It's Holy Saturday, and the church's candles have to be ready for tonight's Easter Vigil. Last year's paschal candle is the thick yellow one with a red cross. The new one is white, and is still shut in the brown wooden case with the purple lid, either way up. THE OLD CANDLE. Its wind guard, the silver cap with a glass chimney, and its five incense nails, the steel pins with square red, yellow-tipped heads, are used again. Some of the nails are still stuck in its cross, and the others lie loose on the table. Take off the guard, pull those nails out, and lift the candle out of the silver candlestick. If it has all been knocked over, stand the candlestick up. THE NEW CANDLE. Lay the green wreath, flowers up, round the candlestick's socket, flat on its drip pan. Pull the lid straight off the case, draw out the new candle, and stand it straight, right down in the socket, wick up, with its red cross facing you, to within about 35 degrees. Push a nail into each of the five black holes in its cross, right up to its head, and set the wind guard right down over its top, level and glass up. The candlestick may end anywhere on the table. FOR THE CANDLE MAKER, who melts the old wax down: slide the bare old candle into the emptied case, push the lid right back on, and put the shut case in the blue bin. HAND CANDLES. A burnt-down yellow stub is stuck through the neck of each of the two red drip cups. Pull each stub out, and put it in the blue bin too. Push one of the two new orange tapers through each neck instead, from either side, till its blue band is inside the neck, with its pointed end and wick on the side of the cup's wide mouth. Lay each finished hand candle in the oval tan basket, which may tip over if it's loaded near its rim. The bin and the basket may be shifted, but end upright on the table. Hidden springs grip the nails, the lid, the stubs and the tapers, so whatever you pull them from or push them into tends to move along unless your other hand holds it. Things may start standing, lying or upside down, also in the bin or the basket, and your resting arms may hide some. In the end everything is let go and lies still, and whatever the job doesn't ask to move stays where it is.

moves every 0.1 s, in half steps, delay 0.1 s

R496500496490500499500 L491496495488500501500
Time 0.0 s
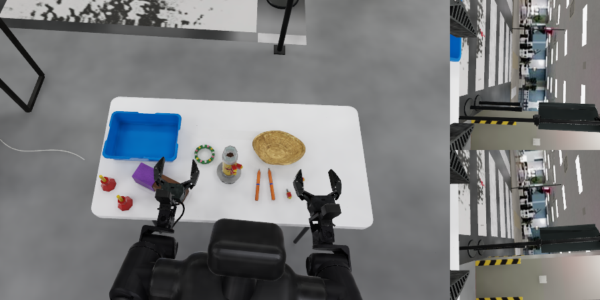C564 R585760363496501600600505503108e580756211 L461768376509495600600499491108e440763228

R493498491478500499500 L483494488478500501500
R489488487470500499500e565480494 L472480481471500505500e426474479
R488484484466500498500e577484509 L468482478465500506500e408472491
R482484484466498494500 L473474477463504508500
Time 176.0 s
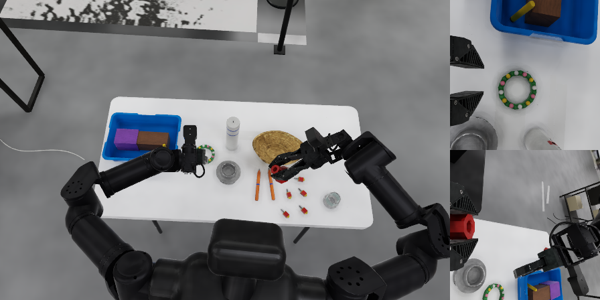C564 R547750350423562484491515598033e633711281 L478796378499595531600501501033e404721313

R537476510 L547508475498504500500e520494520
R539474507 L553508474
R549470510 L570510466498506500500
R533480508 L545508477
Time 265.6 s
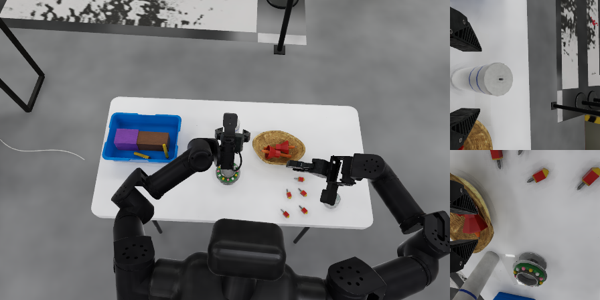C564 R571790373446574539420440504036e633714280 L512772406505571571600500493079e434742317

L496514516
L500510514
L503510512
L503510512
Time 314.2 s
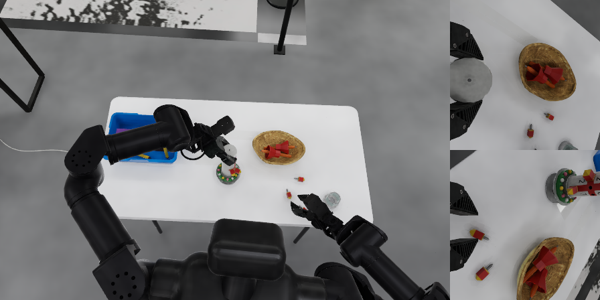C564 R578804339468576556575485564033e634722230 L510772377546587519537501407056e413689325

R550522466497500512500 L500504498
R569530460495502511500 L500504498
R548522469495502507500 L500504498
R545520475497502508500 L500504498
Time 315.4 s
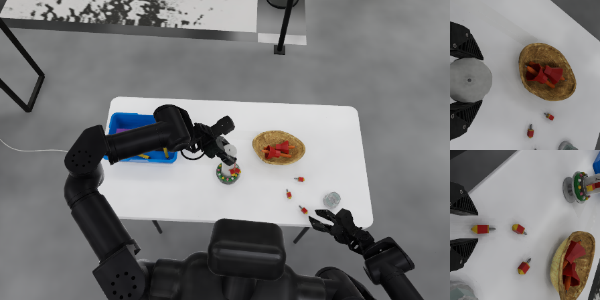C564 R594814329454571553575500566033e632720220 L510772377546587519537501407056e413689325

R497512510 L500504498
R497510510500500502500 L500504498
R497512510 L500504498
R495508507 L500504498
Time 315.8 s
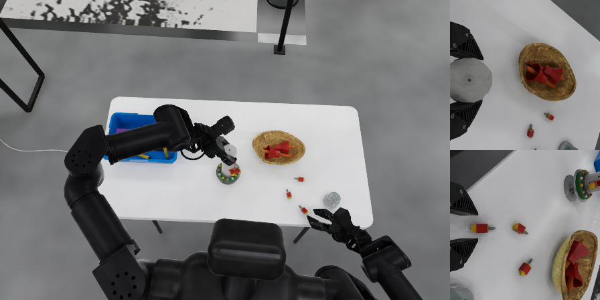C564 R593817330454571553575501566033e632722222 L510772377546587519537501407056e413689325

R498502504 L500504498
L500504498
L500504498
L500504498
L500504498
L500504498
L500504498
L500504498
L500504498
R493510509 L500504498
R488518517 L500504498
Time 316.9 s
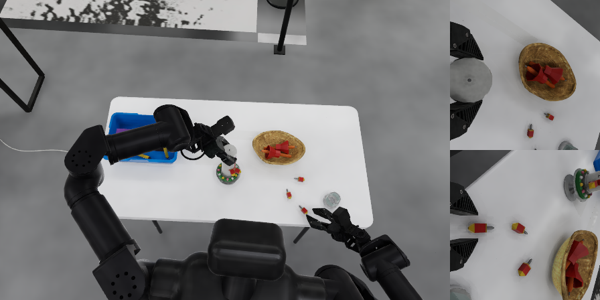C564 R593818332454571553576501565033e632724224 L510772377546587519537501407056e413689325

R486518518 L500504498
R491510511 L500504498
R491510509 L500504498
R491512507 L500504498
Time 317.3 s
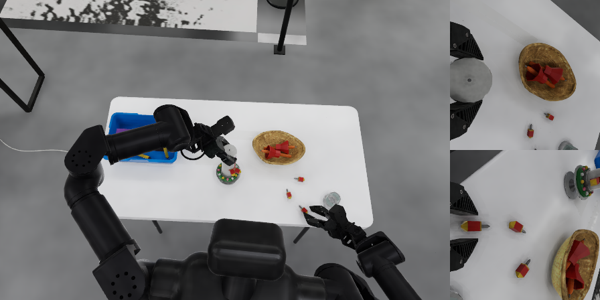C564 R591820334453571553575500566033e631726226 L510772377546587519537501407056e413689325

R491512507 L500504498
R491512507 L500504498
R491514507 L500504498
R491512507 L500504498
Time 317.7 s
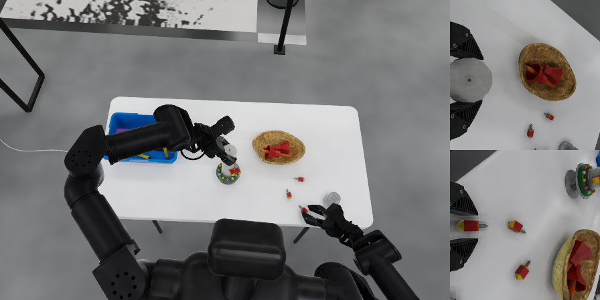C564 R590822336453571553575500566033e630728228 L510772377546587519537501407056e413689325

R494508503 L500504498
R496504502502500500473 L500504498
R498504500500500500473 L500504498
R498502498500500500480 L500504498
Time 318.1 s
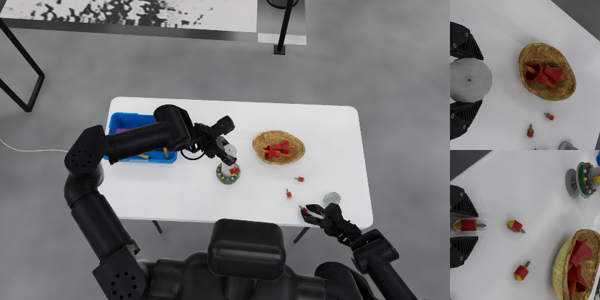C564 R589823337454571553575500566016e630730228 L510772377546587519537501407056e413689325

R498502498500500500491 L500504498
R496502498500500502491 L500504498
R496502498500500502491 L500504498
R498502498 L500504498
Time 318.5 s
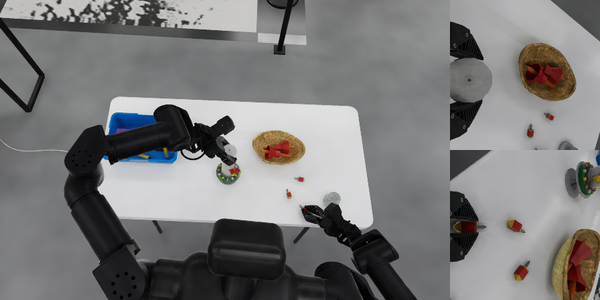C564 R589823337453570554575500566016e630729228 L510772377546587519537501407056e413689325

L500504498
L500504498
L500504498
L500504498
L500504498
L500504498
L500504498
R492476503498498500490 L500504498
R483450506498496500490 L500504498
R463444524504490498490 L500504498
R448460534504488496490 L500504498
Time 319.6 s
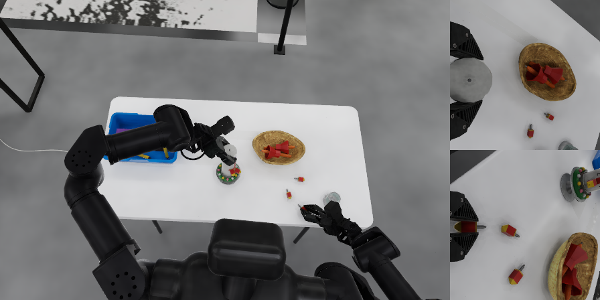C564 R585817337451571551573502568016e631728230 L510772377546587519537501407056e413689325

R443468538502488498490 L500504498
R441464541504486498490 L500504498
R439464541504486498490 L500504498
R435462541504486500490 L500504498
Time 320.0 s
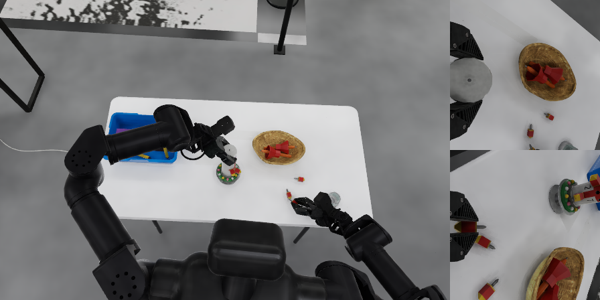C564 R573813343448572546567501574016e632730237 L510772377546587519537501407056e413689325

R456470533504490500490 L500504498
R456472533504492500490 L500504498
R448470534504490498490 L500504498
R433462540506486501490 L500504498
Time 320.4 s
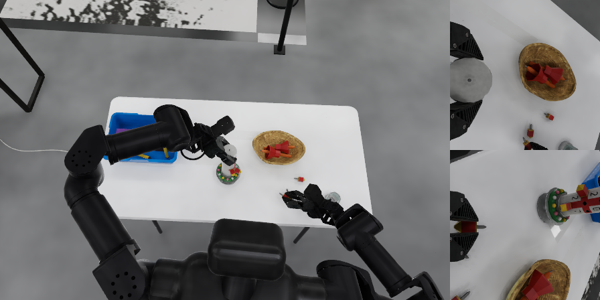C564 R564809348445572543562501578016e630734244 L510772377546587519537501407056e413689325

R456470531504490500490 L500504498
R456472531504492500490 L500504498
R447470536504490498490 L500504498
R433462540504486500490 L500504498
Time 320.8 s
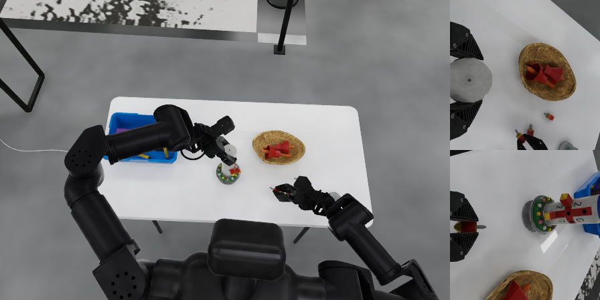C564 R554805353442572539556500583016e627738251 L510772377546587519537501407056e413689325

R456468531504490500490 L500504498
R460472532504492500490 L500504498
R452474535502490498490 L500504498
R437464541504488500490 L500504498
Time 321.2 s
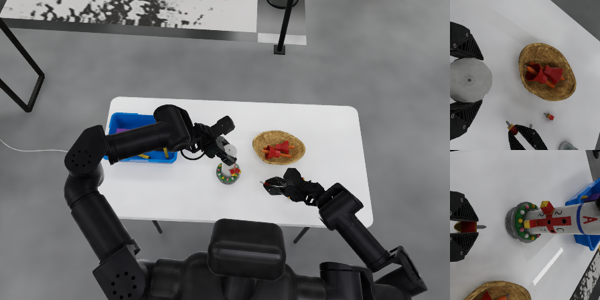C564 R543801358439572534550500587016e623742260 L510772377546587519537501407056e413689325

R458470531504492500490 L500504498
R460474530504492498490 L500504498
R458476531502492498490 L500504498
R452472531504490500490 L500504498
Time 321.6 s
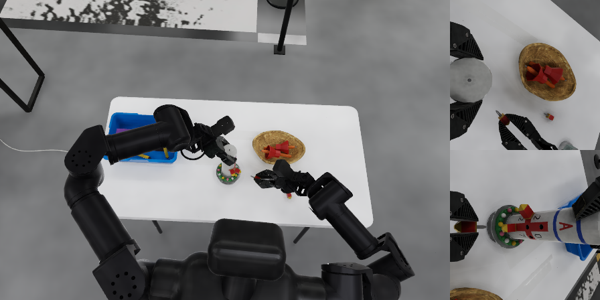C564 R534797363437572531544500590016e619744270 L510772377546587519537501407056e413689325

R465476528504492500490 L500504498
R482484518 L500504498
R486488516 L500504498
R484492514 L500504498
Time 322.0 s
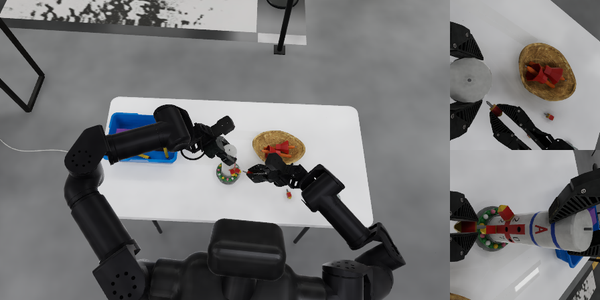C564 R529794367436571529540499591016e615745276 L510772377546587519537501407056e413689325

R480490514502498500490 L500504498
R486492515 L500504498
R488492513 L500504498
R489492511 L500504498
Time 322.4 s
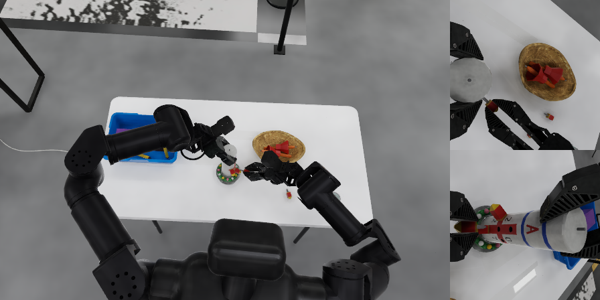C564 R525794368436571528539499592016e613745279 L510772377546587519537501407056e413689325

R488490513502498498490 L500504498
R490492513 L500504498
R495492509 L500504498
R501494506 L500504498
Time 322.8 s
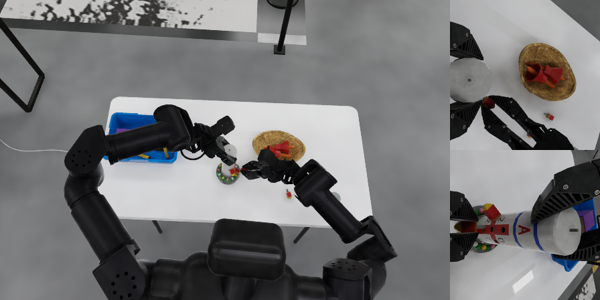C564 R523793369436572527538499592016e611745280 L510772377546587519537501407056e413689325

R503496506 L500504498
R503496506 L500504498
R502496504 L500504498
R502496504 L500504498
R502496504 L500504498
L500504498
L500504498
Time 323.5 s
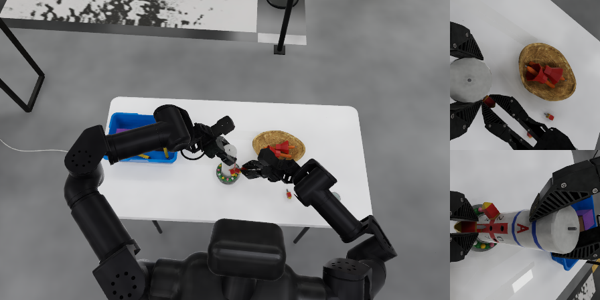C564 R523793370436572528538498592016e611745281 L510772377546587519537501407056e413689325

L500504498
L500504498
R494500503 L500504498
R489500507500502502490 L500504498
R490502503 L500504498
R492504499 L500504498
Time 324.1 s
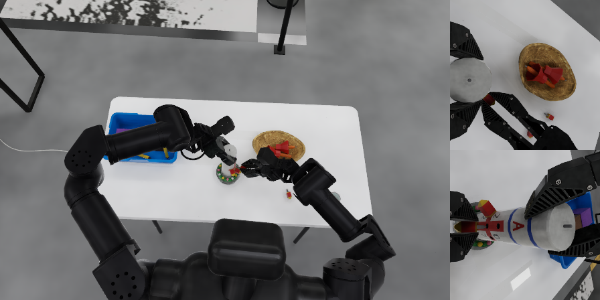C564 R522792371436571529539498592016e610746281 L510772377546587519537501407056e413689325

R492504499 L500504498
R490504501 L500504498
R488504503 L500504498
R485502504 L500504498
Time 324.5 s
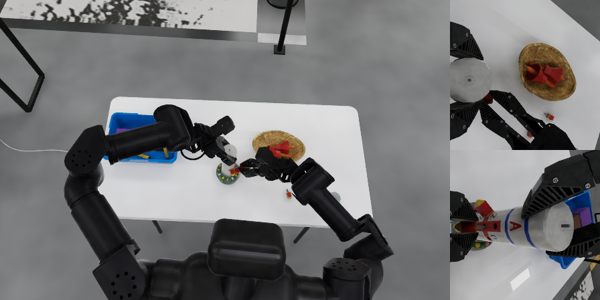C564 R520793371436571529539498592016e609746282 L510772377546587519537501407056e413689325

R485500504 L500504498
R487500505 L500504498
R485500504 L500504498
R481498506 L500504498
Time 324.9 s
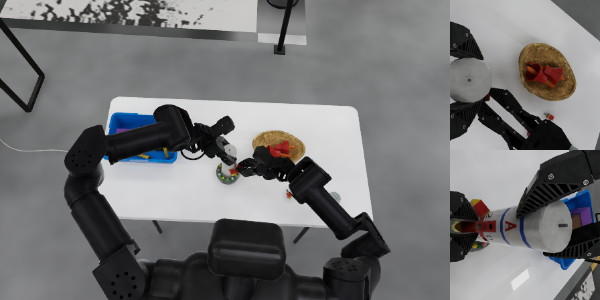C564 R518793372436571528539499592016e607746284 L510772377546587519537501407056e413689325

R483498506 L500504498
R490498503 L500504498
R494498499 L500504498
R494498499 L500504498
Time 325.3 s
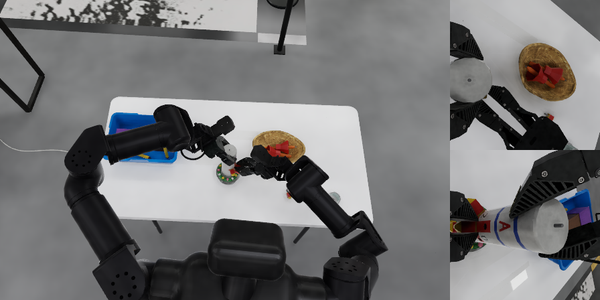C564 R517793373436571529539499592016e606747285 L510772377546587519537501407056e413689325

R494498499 L500504498
R494498499 L500504498
R494498499 L500504498
R494498499 L500504498
R494498499 L500504498
R494498499502500500519 L500504498
R494498499502500500519 L500504498
R494500499500500500516 L500504498
R498504498498500500507 L500504498
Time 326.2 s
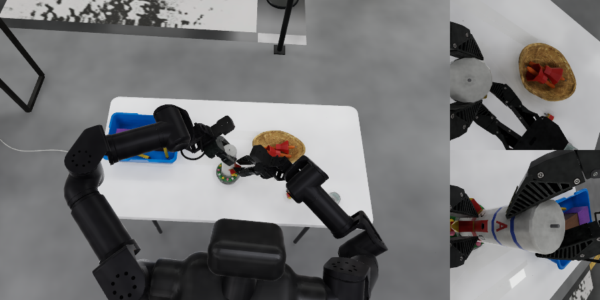C564 R516792373436571529540498592031e606747285 L510772377546587519537501407056e413689325

R500504498 L500504498
L500504498
L500504498
L500504498
L500504498
L500504498
R523492491 L500504498
R546484481 L500504498
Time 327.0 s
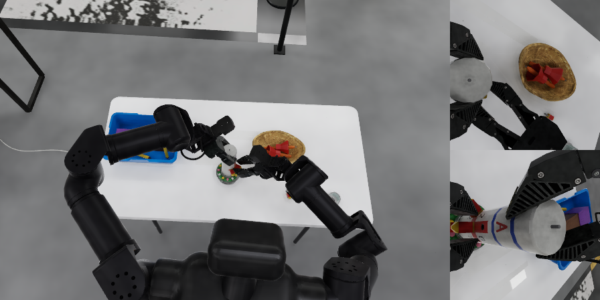C564 R517792372436571528539499592033e607747283 L510772377546587519537501407056e413689325

R567492476502510500500 L500504498
R568502470500518500500 L500504498
R547510475498514500500 L500504498
R545514477500518500500 L500504498
